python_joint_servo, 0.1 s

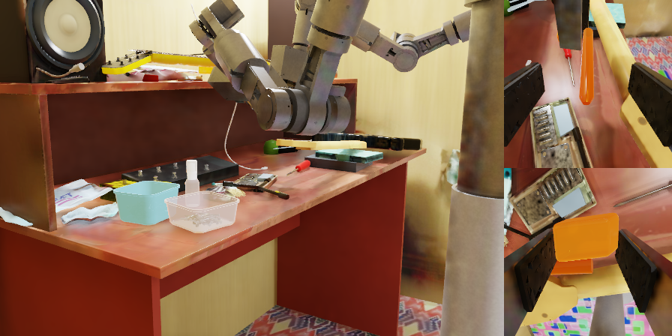R joints 157 -101 -118 -56 33 111 44, 524 -34 173, 4 19 -98, -12 -97 -20, 43. L joints -113 -94 114 -98 -53 87 49, 508 57 191, 2 -83 -56, -100 -3 1, 63. Camera -222 1051 285, 62 -77 -19, -78 -63 0
right.servo_j([2.744, -1.761, -2.054, -0.973, 0.575, 1.933, 0.769])
right.gripper.move(0.043)
left.servo_j([-1.979, -1.649, 1.983, -1.708, -0.929, 1.522, 0.849])
left.gripper.move(0.063)

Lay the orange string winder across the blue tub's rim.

right.gripper.move(0.000)
left.servo_j([-1.983, -1.685, 2.020, -1.650, -0.886, 1.493, 0.854])
left.gripper.move(0.064)
